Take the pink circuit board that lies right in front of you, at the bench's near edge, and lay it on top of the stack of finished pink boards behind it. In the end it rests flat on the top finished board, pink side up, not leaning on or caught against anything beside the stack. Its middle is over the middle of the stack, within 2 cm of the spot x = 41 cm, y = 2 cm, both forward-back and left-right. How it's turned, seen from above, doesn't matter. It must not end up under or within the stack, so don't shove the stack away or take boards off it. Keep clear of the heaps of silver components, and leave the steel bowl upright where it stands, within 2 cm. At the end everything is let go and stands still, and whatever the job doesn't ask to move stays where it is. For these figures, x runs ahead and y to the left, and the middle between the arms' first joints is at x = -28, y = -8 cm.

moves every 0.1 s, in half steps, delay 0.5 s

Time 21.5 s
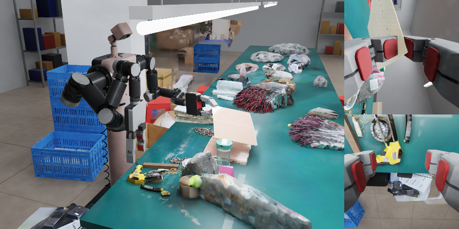C520 R459676582498600502468501405106e432623569 L568653693560485422490401511008e473667823

L499512503503500501500
L499524504
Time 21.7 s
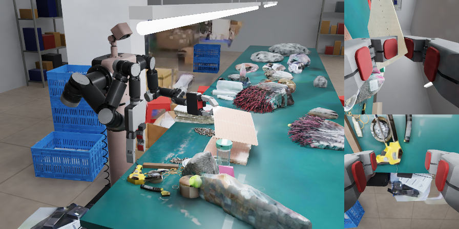C520 R459676582498600502468501405106e432623569 L568653693560485421490401510008e473667823

L499520504
L499520504501500504500
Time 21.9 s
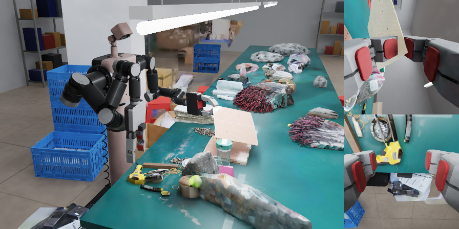C520 R459676582498600502468501405106e432623569 L568653693560485421490401510008e473667824

L499526503
L497526503e483508493
L498528507501500504500
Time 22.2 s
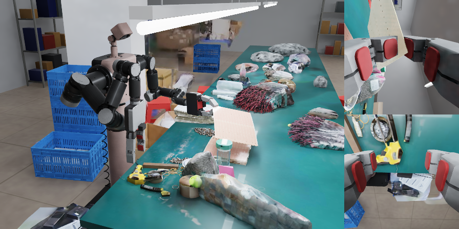C520 R459676582498600502468501405106e432623569 L567655693560486421490401509008e473667824

L499516504
L498516505
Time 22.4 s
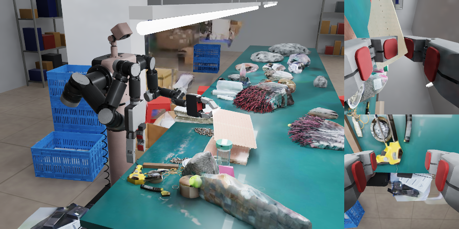C520 R459676582498600502468501405106e432623569 L568657694560487421490401509008e472667824

L496522508
L494526508
